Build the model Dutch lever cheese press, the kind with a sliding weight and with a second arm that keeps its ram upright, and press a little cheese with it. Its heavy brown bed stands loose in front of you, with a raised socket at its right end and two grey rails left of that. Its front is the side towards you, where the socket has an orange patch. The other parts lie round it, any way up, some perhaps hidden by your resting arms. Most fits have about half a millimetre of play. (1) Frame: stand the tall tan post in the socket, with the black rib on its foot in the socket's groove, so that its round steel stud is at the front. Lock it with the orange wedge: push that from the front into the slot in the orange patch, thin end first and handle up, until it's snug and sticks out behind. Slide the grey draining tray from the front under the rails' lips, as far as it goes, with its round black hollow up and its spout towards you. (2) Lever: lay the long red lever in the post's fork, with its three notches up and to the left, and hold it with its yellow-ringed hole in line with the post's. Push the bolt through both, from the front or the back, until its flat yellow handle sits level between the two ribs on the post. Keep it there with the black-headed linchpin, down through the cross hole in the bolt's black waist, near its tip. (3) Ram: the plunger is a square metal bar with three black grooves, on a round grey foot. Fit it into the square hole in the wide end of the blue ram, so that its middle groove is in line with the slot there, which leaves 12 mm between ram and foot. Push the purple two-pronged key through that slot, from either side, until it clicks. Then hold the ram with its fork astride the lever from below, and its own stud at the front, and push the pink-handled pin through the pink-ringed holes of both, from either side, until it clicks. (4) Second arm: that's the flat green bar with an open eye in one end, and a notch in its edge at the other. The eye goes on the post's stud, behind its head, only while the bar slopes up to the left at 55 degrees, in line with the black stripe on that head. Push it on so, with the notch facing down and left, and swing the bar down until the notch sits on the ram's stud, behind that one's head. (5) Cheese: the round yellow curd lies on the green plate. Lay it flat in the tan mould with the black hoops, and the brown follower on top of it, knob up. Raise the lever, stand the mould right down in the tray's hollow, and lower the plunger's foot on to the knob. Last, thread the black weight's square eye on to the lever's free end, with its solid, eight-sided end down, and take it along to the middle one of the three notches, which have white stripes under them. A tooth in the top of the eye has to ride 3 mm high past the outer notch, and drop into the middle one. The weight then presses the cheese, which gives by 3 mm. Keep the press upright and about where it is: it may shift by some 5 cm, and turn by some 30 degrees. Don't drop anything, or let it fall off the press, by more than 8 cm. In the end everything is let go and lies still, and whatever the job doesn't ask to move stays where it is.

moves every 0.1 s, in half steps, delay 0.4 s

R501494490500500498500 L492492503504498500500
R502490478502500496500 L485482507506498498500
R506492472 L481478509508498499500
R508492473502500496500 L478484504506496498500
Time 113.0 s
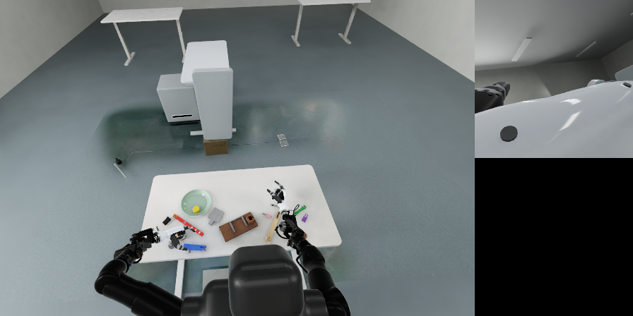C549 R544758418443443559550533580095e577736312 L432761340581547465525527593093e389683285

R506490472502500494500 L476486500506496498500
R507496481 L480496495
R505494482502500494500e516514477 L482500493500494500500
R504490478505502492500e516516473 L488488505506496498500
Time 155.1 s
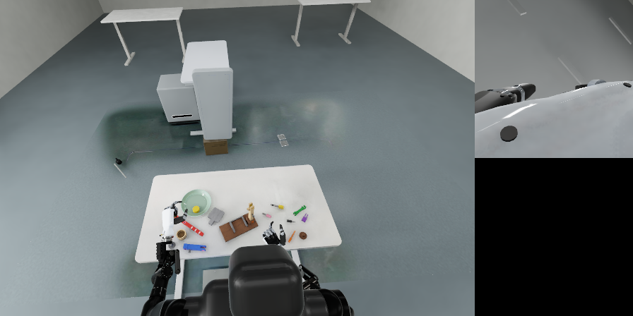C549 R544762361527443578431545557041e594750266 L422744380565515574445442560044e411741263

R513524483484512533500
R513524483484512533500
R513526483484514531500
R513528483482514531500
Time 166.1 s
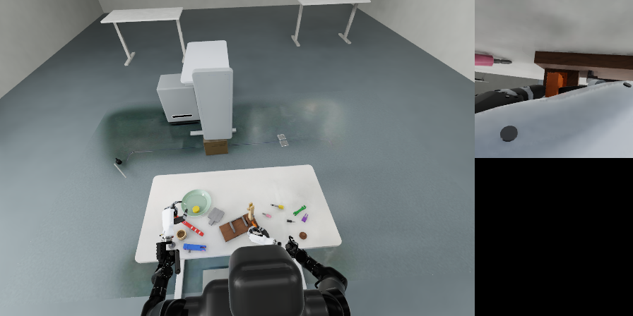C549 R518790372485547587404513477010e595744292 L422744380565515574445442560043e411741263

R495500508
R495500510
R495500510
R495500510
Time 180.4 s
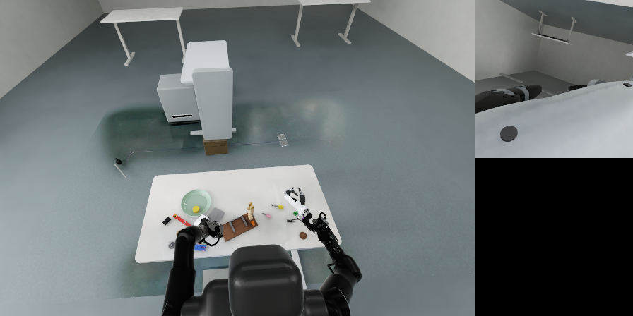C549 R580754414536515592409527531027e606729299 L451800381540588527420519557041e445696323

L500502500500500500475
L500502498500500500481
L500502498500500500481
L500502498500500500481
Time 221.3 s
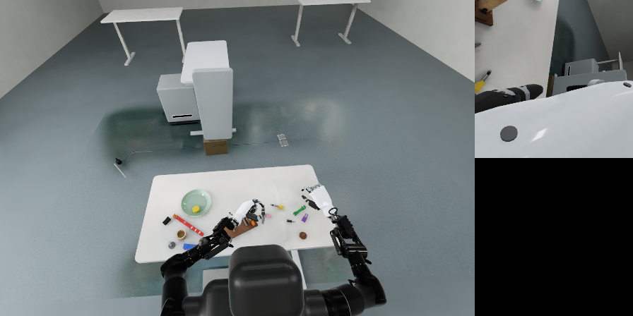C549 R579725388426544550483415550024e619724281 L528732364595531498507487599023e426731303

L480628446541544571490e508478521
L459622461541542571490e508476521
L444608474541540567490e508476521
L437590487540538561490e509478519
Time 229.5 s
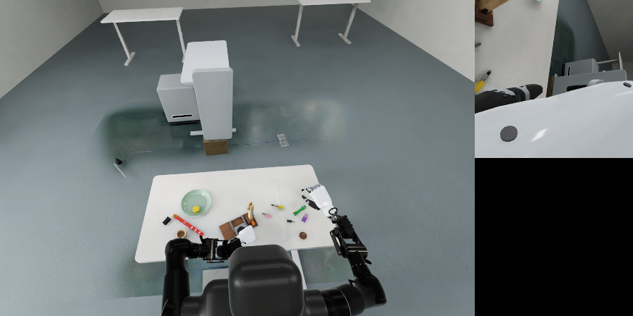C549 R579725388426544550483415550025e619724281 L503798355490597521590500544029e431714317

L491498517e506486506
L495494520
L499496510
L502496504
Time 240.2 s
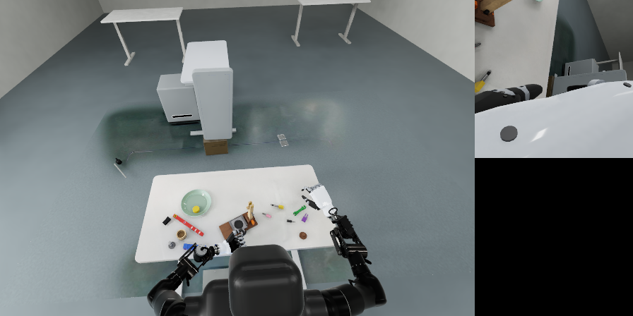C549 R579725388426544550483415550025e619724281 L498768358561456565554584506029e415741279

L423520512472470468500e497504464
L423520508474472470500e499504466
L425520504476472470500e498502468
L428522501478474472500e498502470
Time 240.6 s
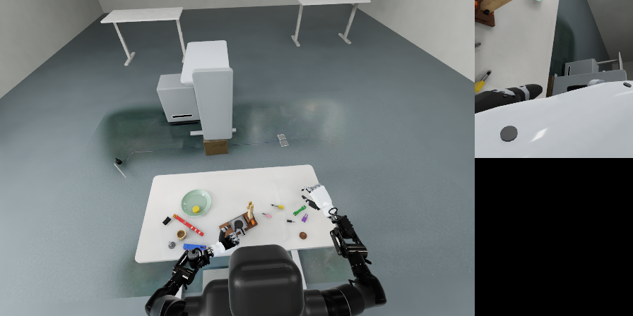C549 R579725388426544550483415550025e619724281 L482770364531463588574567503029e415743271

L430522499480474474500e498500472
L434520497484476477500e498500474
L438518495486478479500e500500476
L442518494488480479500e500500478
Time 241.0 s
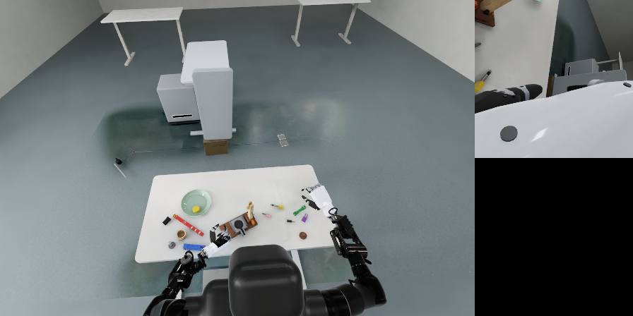C549 R579725388426544550483415550025e619724281 L468772367506474596585551509029e414743265

L450516492489484483500e499500482
L456514493491486485500e499500484
L462512493493488487500e501500486
L470510494495490492500e501500490
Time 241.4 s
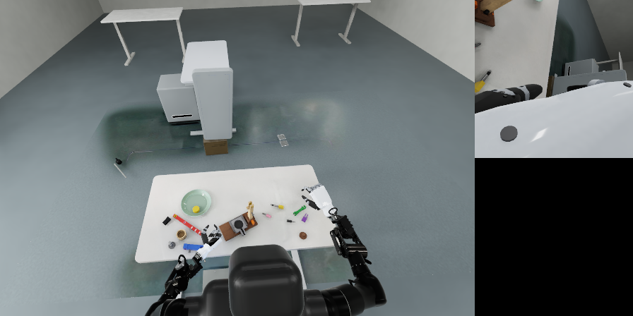C549 R579725388426544550483415550025e619724281 L452776367482488598591535521029e414743260

L480508495496492494500e501500492
L488504495498496496500e500500496
L494502498e500500498
hold
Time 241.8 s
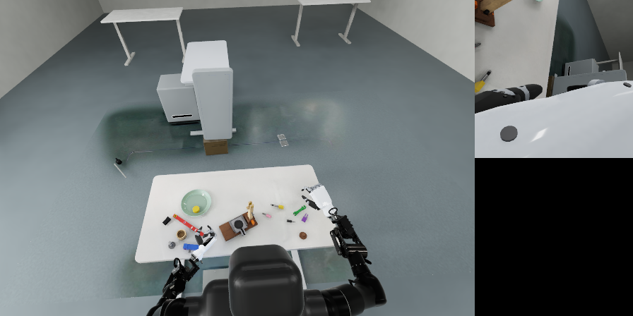C549 R579725388426544550483415550025e619724281 L443779366472496596592527528029e414743257

hold
hold
hold
L496498504500496498500e502502500
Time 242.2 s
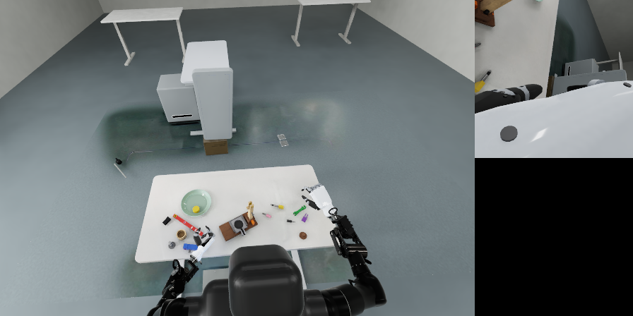C549 R579725388426544550483415550025e619724281 L441780365469498595592525531029e414743256

L481494517499486492500e508504503
L464490529497472484500e514508507
L455492537494462477500e519512509
L449498536488456469500e525514512
L450512528483452463500e529516514
L461528517477452458500e531516516
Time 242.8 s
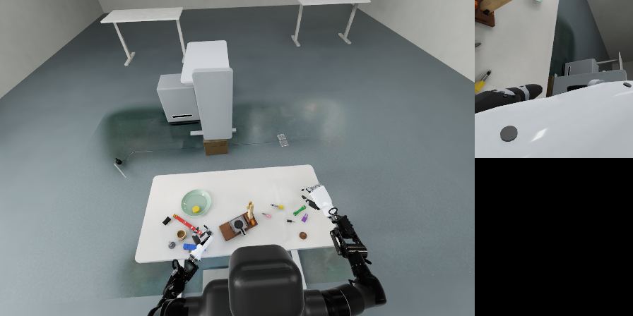C549 R579725388426544550483415550025e619724281 L437780367461501592590522538029e415744256

L477542506473458452500e531516516
L498548498472464452500e531514516
L517552491471470454500e529512514
L531544488475478458500e527510512
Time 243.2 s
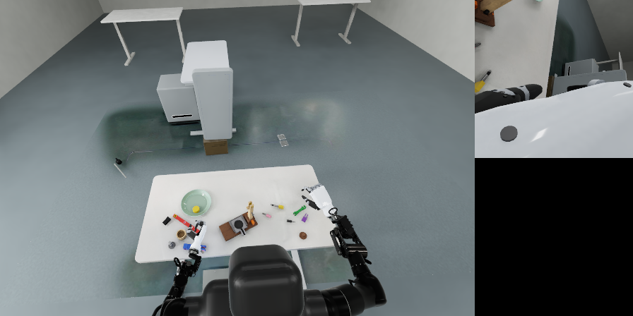C549 R579725388426544550483415550025e619724281 L425783372435523573576508565029e420746258

L533532490480488466500e519508509
L525518494490494479500e512504507
L512504499496498494500e506502502
L506498502
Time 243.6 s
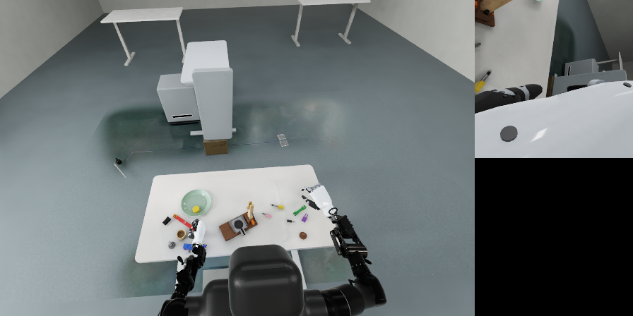C549 R579725388426544550483415550025e619724281 L425794369434559546558502582029e425749261

L504498502
hold
hold
hold
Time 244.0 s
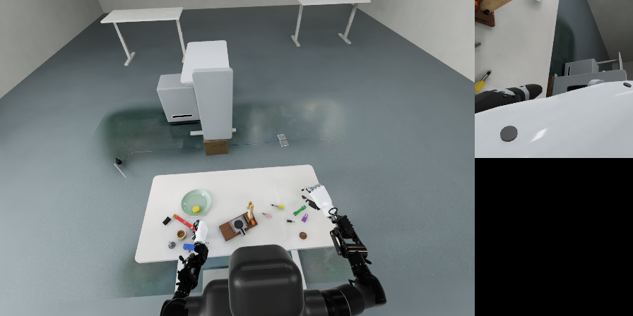C549 R579725388426544550483415550026e619724281 L428798368440570538555501584030e427750262

L494506506
L487514511
L485518511
L487516511
L487512509
L489510507
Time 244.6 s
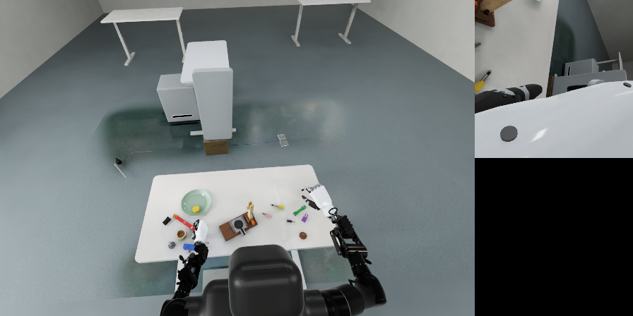C549 R579725388426544550483415550026e619724281 L428799369440570538555501584030e427750263

L492508505500498498495
L494504504500498498495
L500502502500500500493
L500502502500500500494
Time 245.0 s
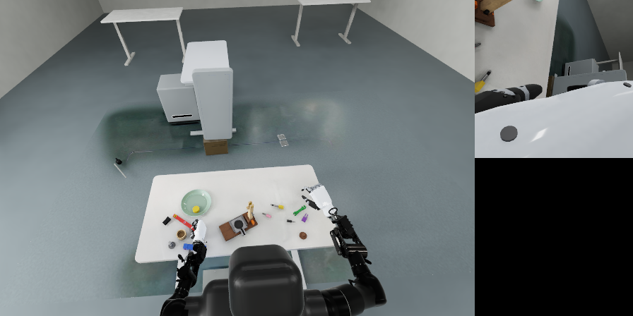C549 R579725388426544550483415550026e619724281 L425802371440570538555501584030e427749265

L500500502500500500477
L502500500500500500480
L502500500500500500486
L502500500500500500486
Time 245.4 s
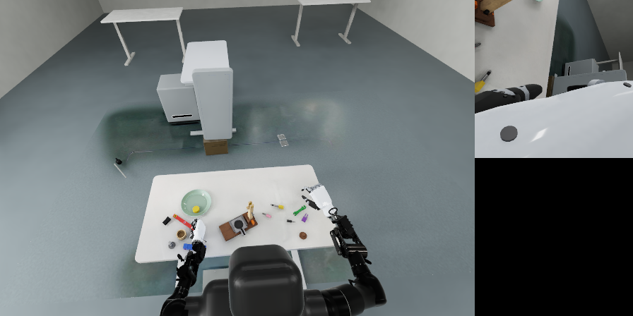C549 R579725388426544550483415550026e619724281 L424803371440570538554501584025e427749266

L500500500500500500486
L500488500
L500476500
L498470500
L494472498
L494472498
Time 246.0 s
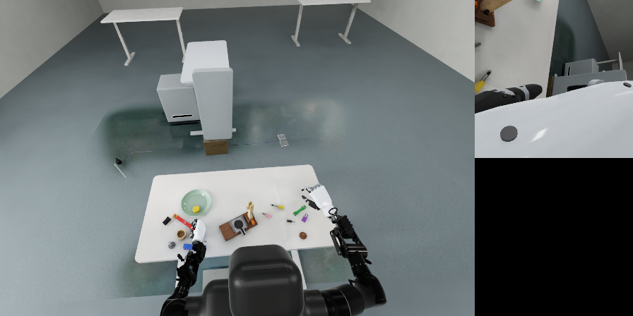C549 R579725388426544550483415550026e619724281 L424802371440570538554501584019e427749266

L494484498
L496496500
L496502498
L496502498
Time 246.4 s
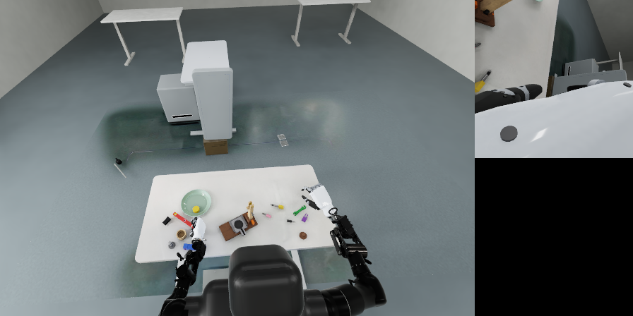C549 R579725388426544550483415550026e619724281 L425797372440570538554500584019e426749265

L496502498
L496502498
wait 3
L506494506502504500490e498498502
L522476522506510502490e493496512
L547450544512520507490e488492527
L573418564517532509490e483488541
L595394571523540514490e478482555
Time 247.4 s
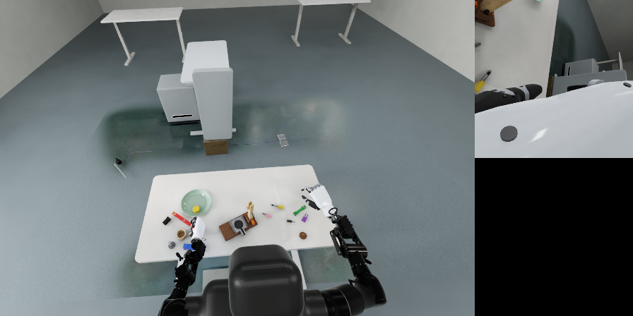C549 R579725388426544550483415550026e619724281 L425795371440570538554500584019e425749265

L615376571527546520490e473474564
L628364562528552526490e470464574
L639358548532558530490e468454580
L642360527534560535490e468442582
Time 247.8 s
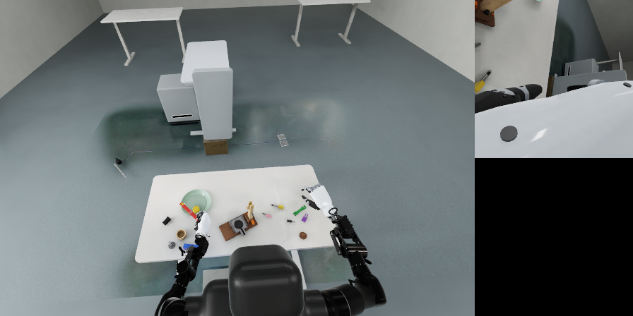C549 R579725388426544550483415550026e619724281 L433788378443566550565498576019e423748269

L638368504533560541490e470432582
L629382486535560547490e470420580
L613402470534556553490e472408576
L589422461532552557490e475398566
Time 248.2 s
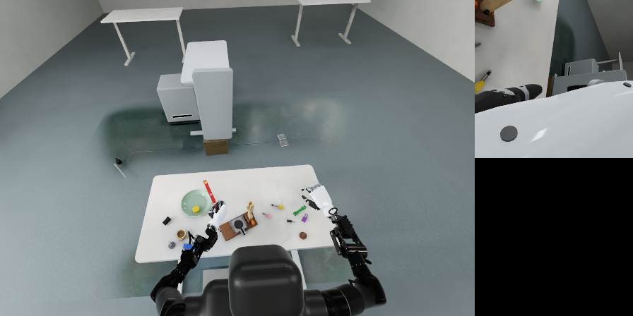C549 R579725388426544550483415550026e619724281 L464760390462542582591502541019e417739285

L564440455532548559490e478392557
L535458455529542562490e479388545
L507472460527536562490e482386531
L484480469527530562490e485386519
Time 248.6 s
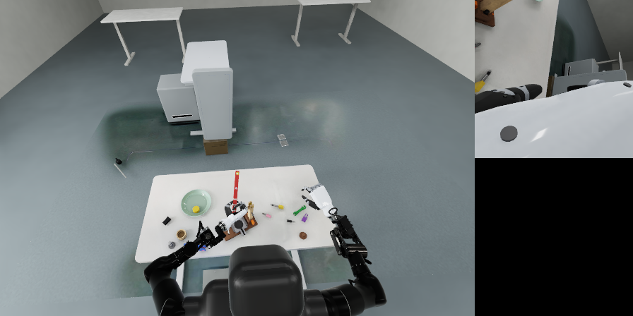C549 R579725388426544550483415550026e619724281 L490742385492515599595531502019e411723299

L459482479526524560490e486388505
L445480486524518556490e488394495
L432480493522512554490e489402485
L428476495519508548490e492412477
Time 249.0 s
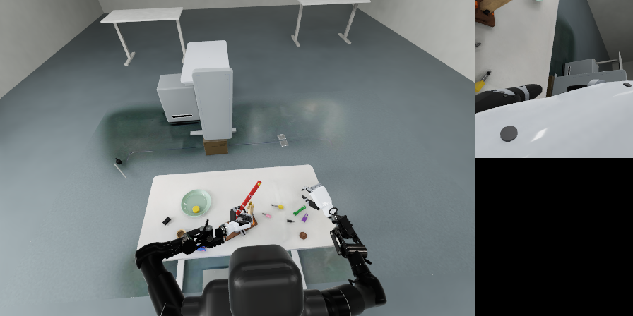C549 R579725388426544550483415550026e619724281 L497738376517502598574566486019e408704307

L426474498517504543490e490422471
L428470501515502537490e492434469
L436472499512500531490e492446469
L444474500510498525490e494456471
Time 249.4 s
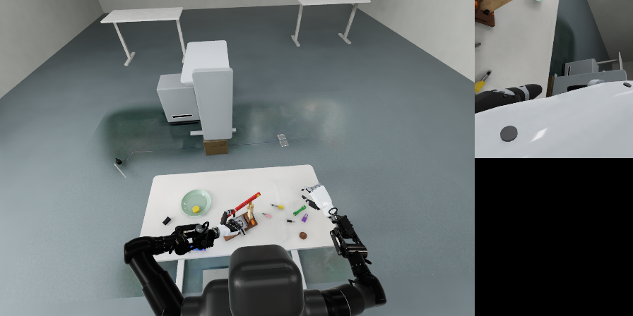C549 R579725388426544550483415550026e619724281 L484738370531500595533594489019e405682306

L456478499509498519490e496466476
L468480500507500515490e495476482
L482488499505500508490e497486488
L494494500e498494496
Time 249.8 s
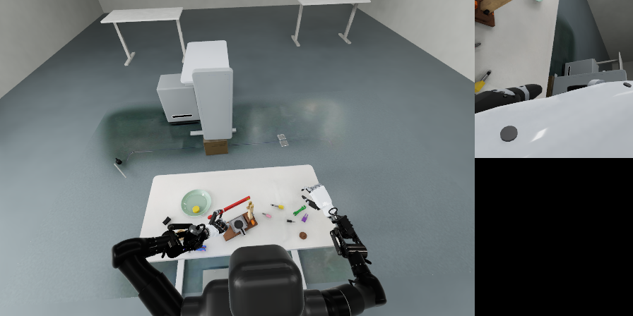C549 R579725388426544550483415550026e619724281 L470735369532501595508600496019e403669301

hold
hold
hold
hold
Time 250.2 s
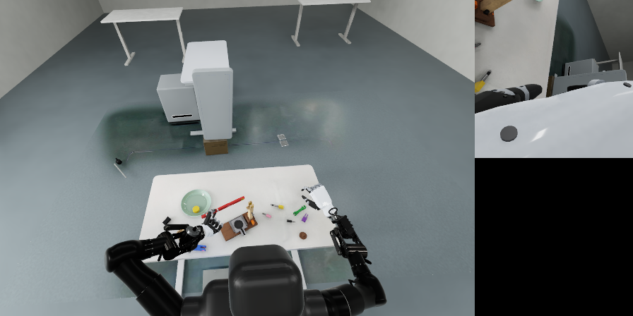C549 R579725388426544550483415550026e619724281 L464732369531500595499600500019e403665298

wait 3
R505512510494504504500e498504504
R519546540477516516500e485516519
R525596572456528531500e469530538
R514644587439534538500e452538557
R490676579427534537500e439538568
R459694559422530530500e428534575
